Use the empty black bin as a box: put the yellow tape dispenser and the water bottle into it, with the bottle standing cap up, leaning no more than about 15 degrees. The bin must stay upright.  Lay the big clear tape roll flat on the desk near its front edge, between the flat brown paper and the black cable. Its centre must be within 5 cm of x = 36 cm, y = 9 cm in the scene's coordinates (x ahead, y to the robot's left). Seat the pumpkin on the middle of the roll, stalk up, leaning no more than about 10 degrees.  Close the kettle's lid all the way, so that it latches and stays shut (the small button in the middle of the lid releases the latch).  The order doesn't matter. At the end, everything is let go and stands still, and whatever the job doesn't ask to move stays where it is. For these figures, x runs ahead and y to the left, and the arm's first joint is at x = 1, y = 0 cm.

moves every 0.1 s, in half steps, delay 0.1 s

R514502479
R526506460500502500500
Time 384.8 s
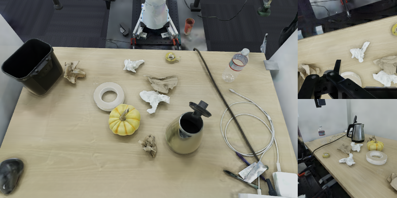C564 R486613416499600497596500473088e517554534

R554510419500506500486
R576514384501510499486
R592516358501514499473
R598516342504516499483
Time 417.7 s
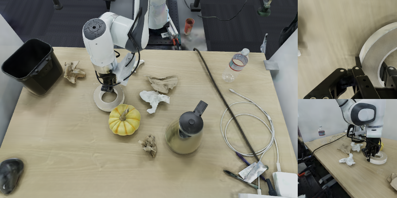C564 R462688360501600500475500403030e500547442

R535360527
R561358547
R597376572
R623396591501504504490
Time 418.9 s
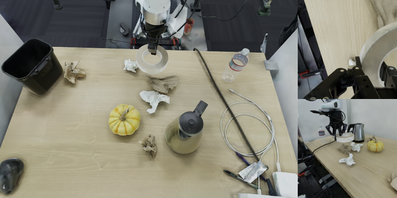C564 R511656389500600502477502403030e513536493

R635524599496506501490
R630544593496506501490
R601580570496506501490
R580606547494506500490
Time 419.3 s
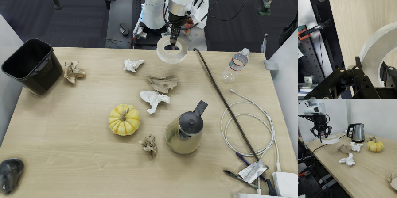C564 R532662404500600503477503403030e514538504

R546614521494508500490
R528616504496508498490
R519596491497506497490
R518580487500506497490
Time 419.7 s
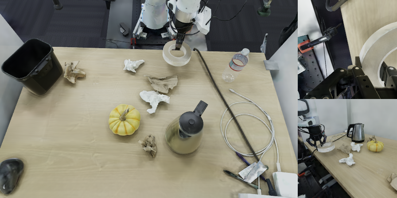C564 R538680411499600500477500403030e516537495

R515558484500506497490
R512542481499506499490
R511524479497506500490
R511510477497504500490
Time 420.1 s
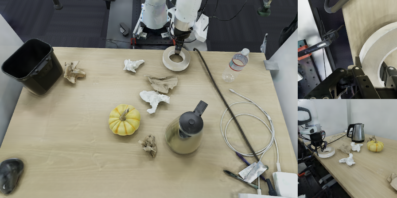C564 R539688412500600502476502403030e518535484

R510500475
R508496474494504500490
R508494474494504500490
R508496476494504500490
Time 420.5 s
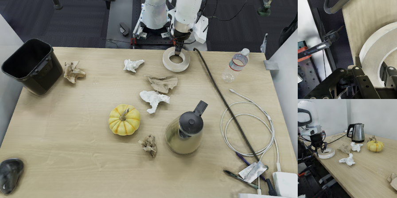C564 R539688411500600502475502403030e518535482

R507496481
R505500488
R502500493
hold
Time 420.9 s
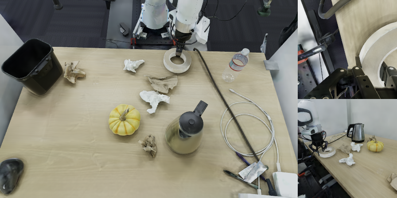C564 R540688409500600500474500403030e518535481

hold
hold
hold
hold
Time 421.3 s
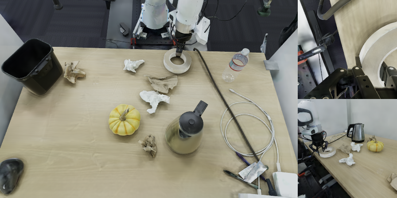C564 R540688409500600500474500403030e518535480

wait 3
R502504496
R503510492
R503510492500500500529
R503510495501500501529
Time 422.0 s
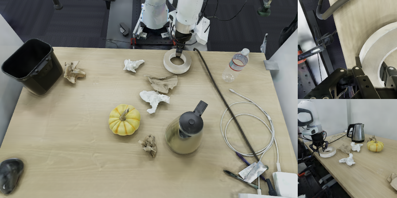C564 R540688408500600499474499403030e518535480

R501504499503500500529
R500502506503502500521
R498476510503502500511
R498450510
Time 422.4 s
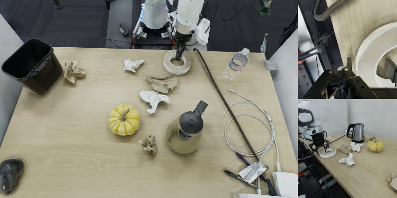C564 R541688407500600499475499403057e518536480

R495416507503500500500
R494388505503498500500
R476378479501490499500
R457380452503486497500
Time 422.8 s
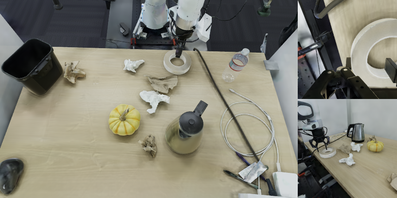C564 R539679405498600499474498403058e517536489

R433400420504480496500
R414420395507476499500
R402444379508472500493
R401462372511470501493
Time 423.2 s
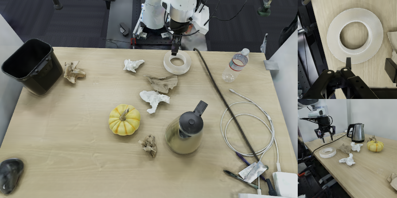C564 R527660389499600495484495401056e514536493

R404480363513470499493
R405490359513468499500
R407498355513466499500
R409500354513466499500
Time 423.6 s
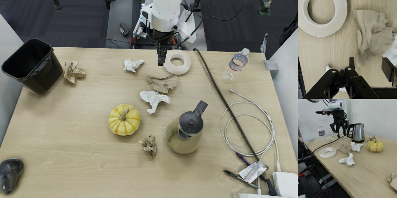C564 R513655371499600495496494400048e513535480

R409502351513466499500
R410504349513466499500
R410506347513468499500
R412508345511468498500
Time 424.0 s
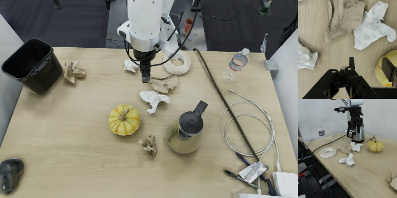C564 R497653349499600495511496401049e509539461

R417510348511472498500
R421512353510474496500
R443514377509478495500
R461514400509482495500
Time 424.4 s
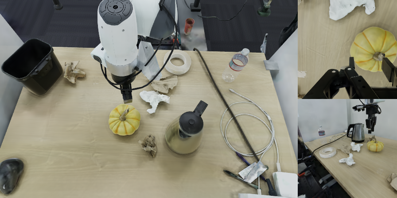C564 R481652329497600497522497403049e505546443

R489512437509488492500
R510510464508492490500
R521506484506494492500
R527504494506494492500
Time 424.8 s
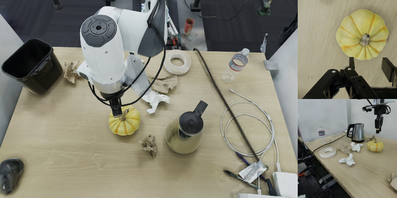C564 R474654318496600498526499403049e502553433

R528502501506494492500
R528504504506494492500
R525504501505496493500
R520506498503498495500
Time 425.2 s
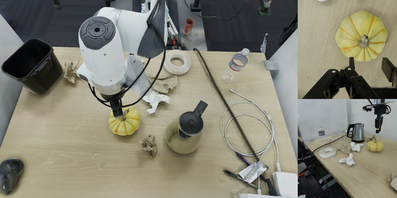C564 R476654319498600500528500404049e502554432

R513504499
R504502499
R500500500
hold
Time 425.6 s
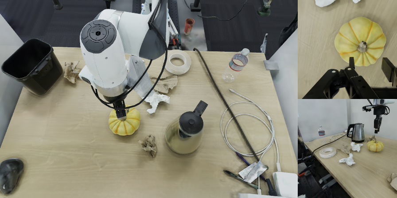C564 R478654318500600500528501404049e502554431

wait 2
R499526499500478500500
R499552496500456500500
R499582496500456500500
R497602494497468500500
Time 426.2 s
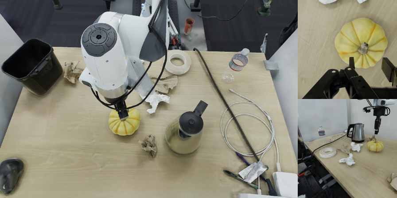C564 R478659319500600502542502409049e502556429

R495594494496482501500
R495578497494490500500
R496544498494496500500
R496518498493498501500
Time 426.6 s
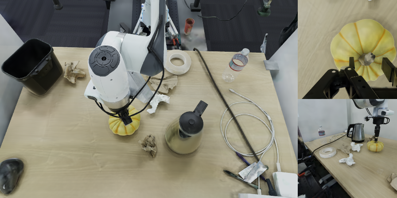C564 R478671318500600503549503413049e501560425

R499500501493498501460
R498494504493500501460
R500494506494500500460
R500494506494500500465
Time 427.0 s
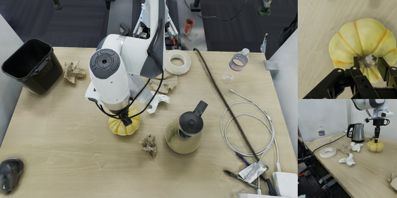C564 R478672318500600503549502413031e501561425

R500494506494500500475
R500494506494500500484
R500494506494500500489
R500494506494500500489
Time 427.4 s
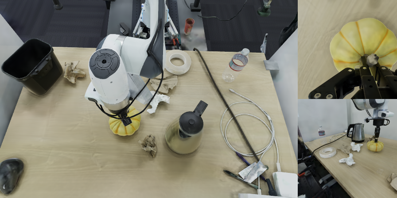C564 R478672318501600503549502413011e501560425

R500494506496500501489
R500494506
R500496506
R500496506
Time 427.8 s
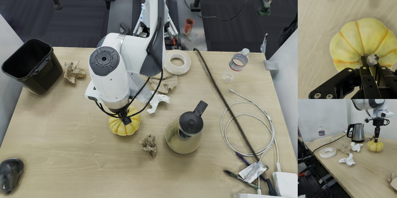C564 R478672318501600501549500413011e501560426

R498496504
R499496501
R497496500
R496496498
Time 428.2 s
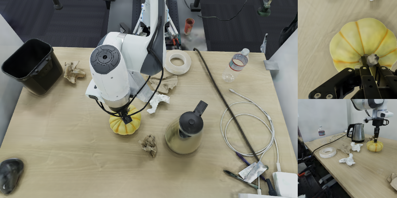C564 R478672319501600501549500413011e501559426

R496496498
R496496498
R497496497
R499496499
hold
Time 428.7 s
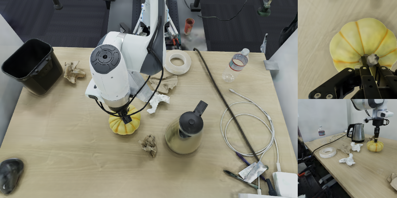C564 R478672319500600500549500413011e501559426

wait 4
R501474499
R500448497
R504416504
R509394510
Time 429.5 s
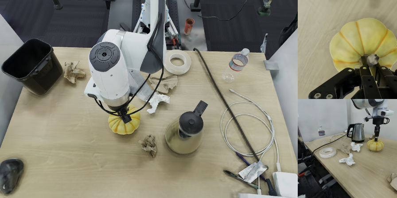C564 R478668318500600500549500413011e501557428

R533386543500504500490
R556388571500508500490
R582402606500510500490
R599418634503510500490
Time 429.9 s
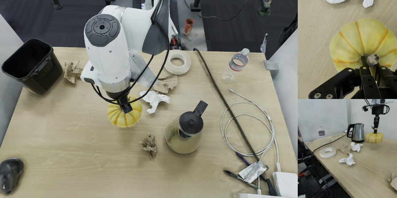C564 R481652322500600499548499412011e503551436

R610434652503512500490
R609444660503512500490
R609454663501514501490
R606460666500514500490
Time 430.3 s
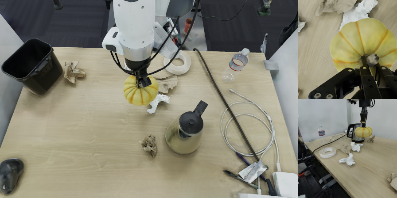C564 R499640342500600501542501409011e509540457

R606468666499514501490
R606476663497514500490
R608488661497514500490
R609498660499514499490
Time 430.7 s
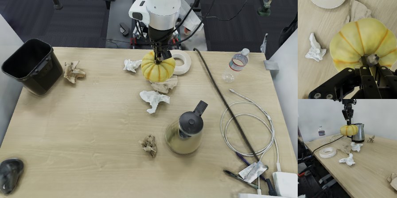C564 R513636361499600501537501407011e513536476

R609518657499514496490
R608536650497514494490
R594566631497512494490
R581590608495510494490
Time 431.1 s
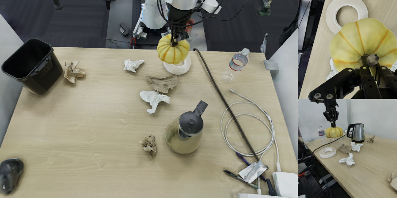C564 R528639384497600503532503405011e515536495

R553602565493506493490
R532606533493504493490
R519590510495504494490
R517574495496504493490
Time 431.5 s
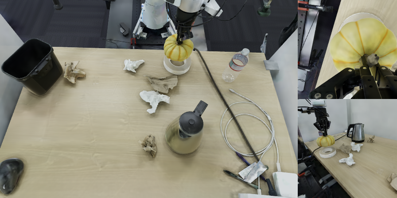C564 R535653396497600502530503405011e516538502

R519554488496504493490
R521542484498502491490
R519526483498502491490
R519514485496502493490
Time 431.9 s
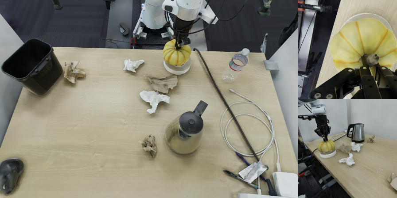C564 R535662397497600501530502405011e516537498

R519506485496502493490
R518502487497502494490
R518502487497502494490
R518502487497502494490
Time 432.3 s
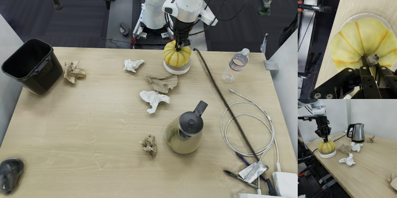C564 R535663396497600501530502405011e516536496

R515502489497502494490
R512502492
R509500495
R506498497
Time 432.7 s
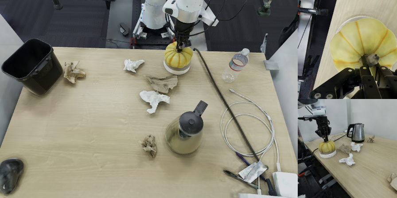C564 R536663395499600500528500404011e516536495

R503498497
R502496496
R500496497
hold
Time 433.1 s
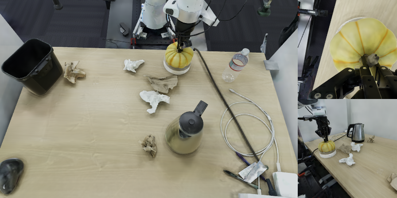C564 R537663395500600500529500404011e516536495

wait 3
R500506497
R500510492
R500510492501500499531
R500508492500500500531
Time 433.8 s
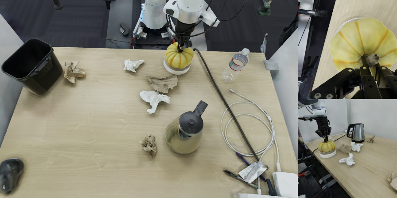C564 R537663395500600500529500404012e516536494

R497502497500500500530
R495504507500500500520
R492484512501500501511
R492460512
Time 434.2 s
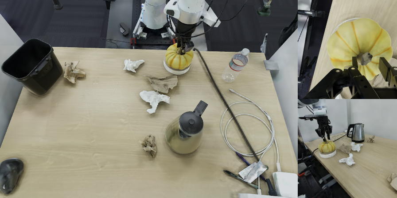C564 R538662393500600499528499404042e516536495

R494424514
R496396517
R525386510
R551388503
